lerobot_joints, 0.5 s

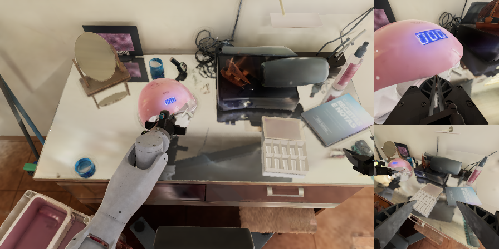R joints 11 33 -11 -120 65 33 31, 355 -394 229, 74 30 -59, 39 -92 2, 82. L joints 76 -72 -64 -90 -31 33 18, 575 109 16, 85 -16 -50, -18 -98 1, 3. Camera 13 5 860, 53 5 -84, 3 -100 -4
{"right_j1.pos": 11.4, "right_j2.pos": 32.8, "right_j3.pos": -11.3, "right_j4.pos": -120.2, "right_j5.pos": 65.2, "right_j6.pos": 33.5, "right_j7.pos": 31.3, "right_grip.pos": 100, "left_j1.pos": 76.0, "left_j2.pos": -71.9, "left_j3.pos": -63.5, "left_j4.pos": -89.8, "left_j5.pos": -31.3, "left_j6.pos": 33.5, "left_j7.pos": 17.5, "left_grip.pos": 3}

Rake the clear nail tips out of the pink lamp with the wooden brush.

{"right_j1.pos": 11.4, "right_j2.pos": 32.8, "right_j3.pos": -11.3, "right_j4.pos": -120.2, "right_j5.pos": 65.2, "right_j6.pos": 33.5, "right_j7.pos": 31.3, "right_grip.pos": 100, "left_j1.pos": 78.9, "left_j2.pos": -58.7, "left_j3.pos": -62.5, "left_j4.pos": -92.9, "left_j5.pos": -32.5, "left_j6.pos": 27.4, "left_j7.pos": -0.3, "left_grip.pos": 0}
